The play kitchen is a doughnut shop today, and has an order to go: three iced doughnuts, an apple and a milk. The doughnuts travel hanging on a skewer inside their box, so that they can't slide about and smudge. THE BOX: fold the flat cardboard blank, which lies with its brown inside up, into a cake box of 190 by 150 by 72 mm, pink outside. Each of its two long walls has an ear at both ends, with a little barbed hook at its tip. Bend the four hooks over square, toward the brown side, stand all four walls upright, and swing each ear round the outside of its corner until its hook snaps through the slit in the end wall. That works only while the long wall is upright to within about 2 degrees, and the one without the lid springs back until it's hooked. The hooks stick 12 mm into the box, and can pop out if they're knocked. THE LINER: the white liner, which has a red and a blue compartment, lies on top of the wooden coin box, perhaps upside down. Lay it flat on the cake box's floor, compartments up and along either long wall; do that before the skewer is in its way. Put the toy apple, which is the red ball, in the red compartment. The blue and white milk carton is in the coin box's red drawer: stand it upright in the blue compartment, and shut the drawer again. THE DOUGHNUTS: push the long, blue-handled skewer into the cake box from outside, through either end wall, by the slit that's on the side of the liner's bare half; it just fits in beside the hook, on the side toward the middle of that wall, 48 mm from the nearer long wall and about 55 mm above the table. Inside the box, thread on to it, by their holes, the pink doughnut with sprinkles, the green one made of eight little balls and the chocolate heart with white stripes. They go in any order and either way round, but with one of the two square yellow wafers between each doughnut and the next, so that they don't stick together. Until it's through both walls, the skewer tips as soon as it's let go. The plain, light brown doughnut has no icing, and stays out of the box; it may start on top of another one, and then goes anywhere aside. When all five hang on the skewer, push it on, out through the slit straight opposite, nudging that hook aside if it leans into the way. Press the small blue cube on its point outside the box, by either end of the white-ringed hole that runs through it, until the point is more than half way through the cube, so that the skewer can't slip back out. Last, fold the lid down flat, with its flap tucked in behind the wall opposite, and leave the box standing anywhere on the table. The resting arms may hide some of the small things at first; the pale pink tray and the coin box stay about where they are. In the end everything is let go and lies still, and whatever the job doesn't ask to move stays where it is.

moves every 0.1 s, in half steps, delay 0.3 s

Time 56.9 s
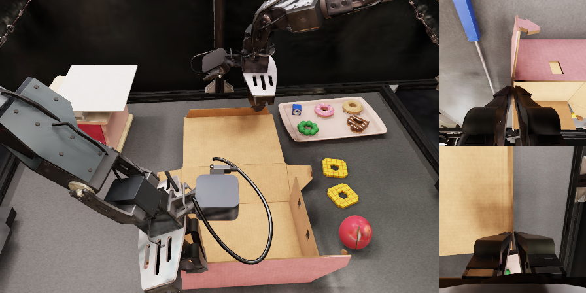C543 R519619407499598517505518402003 L495616313552586502494501600003

R503504503
R503504503
R503504503
R503504503
R503504503
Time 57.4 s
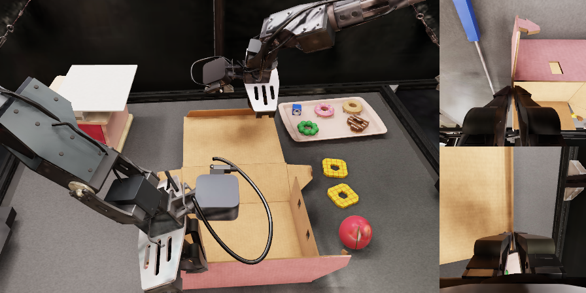C543 R519619407498594533505533406003 L495616313552586502494501600003

R503504503
R503504503
R503504503
R503502503
R503502503
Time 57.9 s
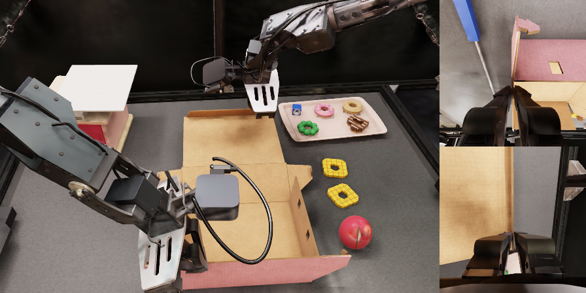C543 R519619407498594534505534406003 L495616313552586502494501600003

hold
R503502503
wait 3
R500496498498500500540
R501490496498500500540
R499486496500500500540
R497480495500498500530
R495478497485498501517
R491478496471496501506
R491482504462498503500
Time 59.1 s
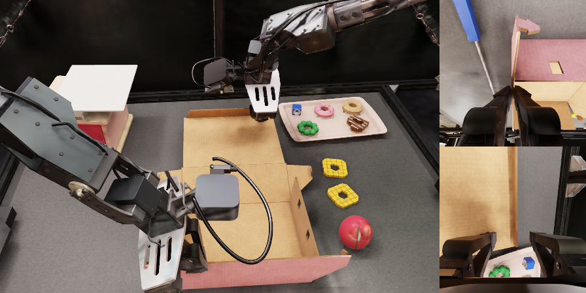C543 R521619406500594533504533406051 L495616313552586502494501600003

R494492509458500502500
R492502506457498500500
R491506502457496500500
R490506500457496500500
R490506500457496500500
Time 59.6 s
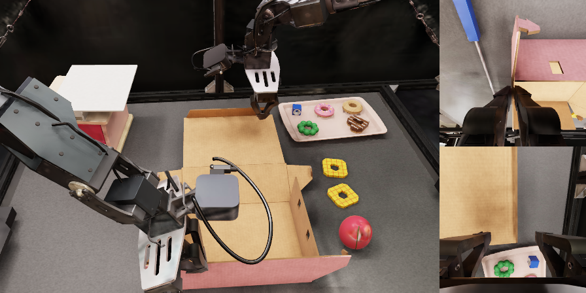C543 R520616405500599511504511401062 L495616313552586502494501600003

R492504498456496502500
R493506496454496501500
R494504499456496502500
R495506495456496502500
R493520488470496503500
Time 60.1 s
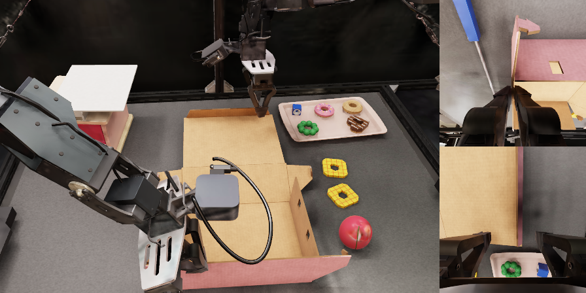C543 R520618405502598478504478402062 L495616313552586502494501600003

R494534482484496504500
R492526473495494505500
R495516464497494503500
R494462457491492504500
R493408455486492505500
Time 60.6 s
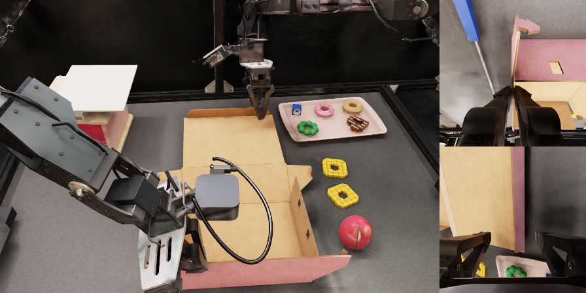C543 R520622404503591458502458409062 L495616313552586502494501600003

R493374451482492506500
R490364448482494508500
R489372429477494509500
R489382411475492508500
R489408401479490509500
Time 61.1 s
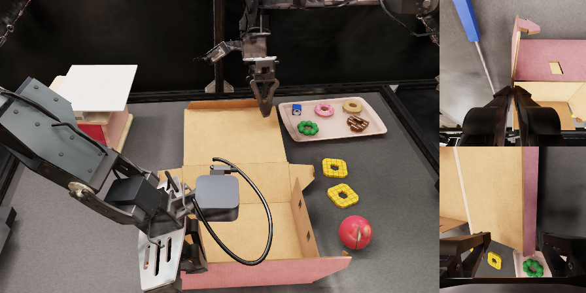C543 R522613397505587451500450413063 L495616313552586502495501600003

R489432394481490510500
R492452399484490508500
R495464402488492507500
R498470401492492506500
R496474406494492507500
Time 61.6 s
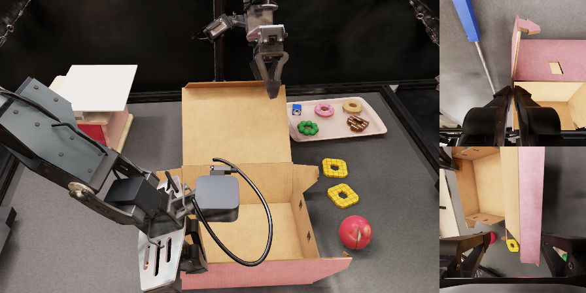C543 R522595382504579439500439421063 L495616312552586502495501600003

R496476415496492507500
R498478425496492507500
R497480435496492507500
R498482442497492505500
R496486458497492505500
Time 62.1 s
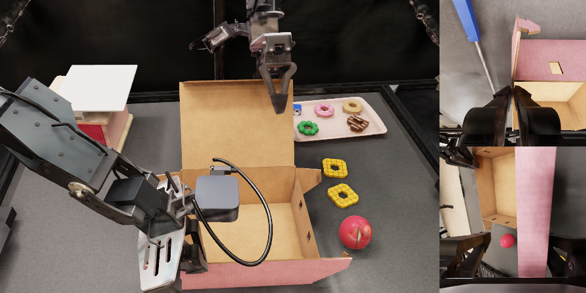C543 R522591366504577436500436423063 L495616312552586502495501600003

R497488462497492505500
R495490462497492505500
R495488460496492507500
R495490460496492507500
R496490464497492505500
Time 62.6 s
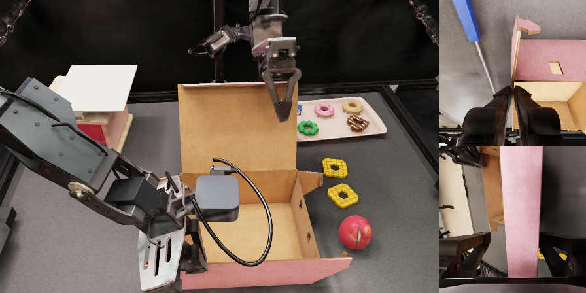C543 R523590360504577437500436423063 L495616312552586502495501600003

R496490464497492505500
R496490464497492505500
R496490466497492505500
R495490470497492505500
R496490474495492505500
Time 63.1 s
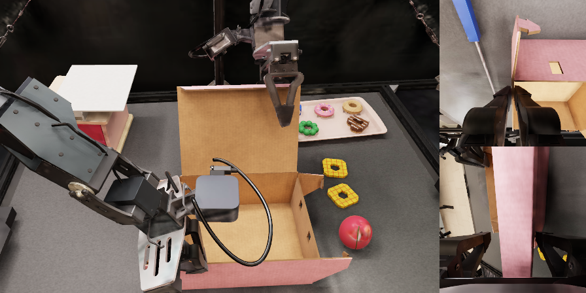C543 R523590357504577437500437423063 L495616312552586502495501600003

R496492476494492507500
R496492476495492505500
R496492476497492505500
R497492481497494505500
R497494487499496506500
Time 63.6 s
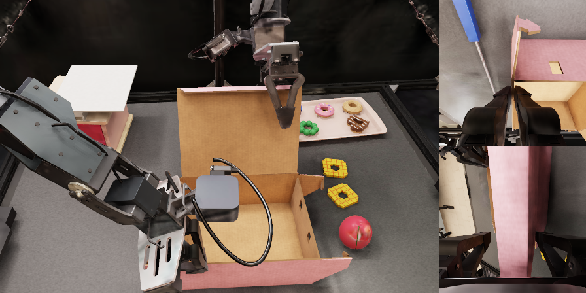C543 R523589356504577436500436423063 L495616312552586502495501600003

R499496496
hold
hold
hold
hold
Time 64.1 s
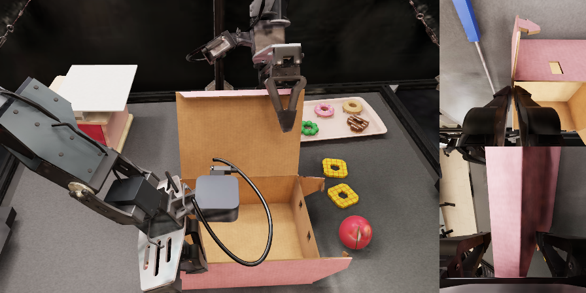C543 R522589353504576435504435424063 L495616312552586502495501600003

hold
R498468526
R498438551
R496418575
R498420592
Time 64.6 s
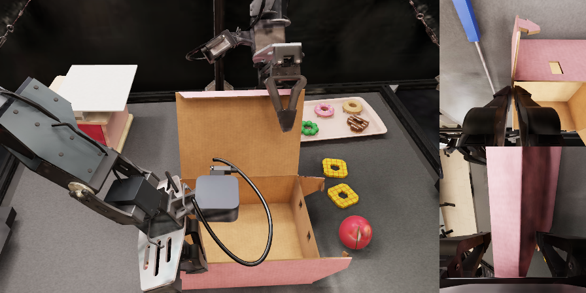C543 R522588353504576435505435424063 L495616312552586502495501600003

R518468562509510506500
R537508526516514518500
R544536505522516528500
R543548502525518533500
R539562510525520533500
